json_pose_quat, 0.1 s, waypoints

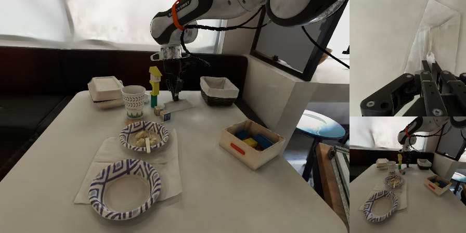R 679 -223 29, -24 14 -96, -82 50 28, 9. Camera 322 419 366, 42 -75 -51, -86 -51 6
{"arm": {"position": [0.679, -0.223, 0.029], "rotation": [0.074, 0.486, -0.862, -0.120], "gripper": 0.009}}

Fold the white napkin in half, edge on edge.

{"arm": {"position": [0.680, -0.223, 0.030], "rotation": [0.071, 0.486, -0.862, -0.122], "gripper": 0.026}}
